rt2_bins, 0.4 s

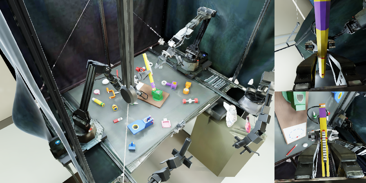R -1 -88 231, 3 74 -67, -44 61 66, 19. L 14 -43 208, -45 -81 38, 47 -58 -67, 21. Camera -682 661 1017, 54 -46 -71, -66 -75 0

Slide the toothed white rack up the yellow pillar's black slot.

0 104 121 112 84 105 149 177 123 125 131 138 146 110 255
